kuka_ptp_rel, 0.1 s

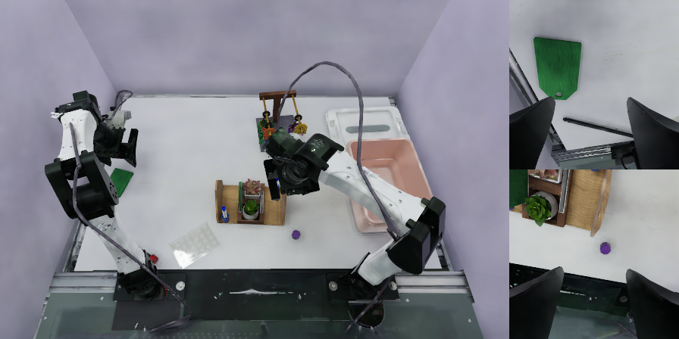R joints 48 88 88 -73 12 35, 209 -91 194, 34 7 -94, 20 -98 0, 71. L joints 20 113 100 -67 11 26, 363 429 114, 22 -11 -97, -11 -99 9, 84. Camera -174 6 948, 52 0 -86, 0 -100 0

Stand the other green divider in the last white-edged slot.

R: GRIP(71.9)
L: PTP_REL {A1 0.54, A2 1.09, A3 -1.59, A4 1.89, A5 0.01, A6 1.71}
L: GRIP(85.4)
